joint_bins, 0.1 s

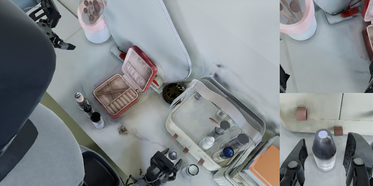R joints -124 -79 83 -109 -83 8 -10, 325 -223 70, 97 5 -26, 5 -100 0, 53. L joints 109 -80 -123 -134 50 -30 -61, 353 341 225, 78 -23 -58, -27 -96 1, 121. Camera 149 -224 1021, 26 25 -93, 70 -71 0

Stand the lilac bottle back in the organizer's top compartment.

128 128 128 128 128 128 128 115 128 128 128 128 128 128 128 255
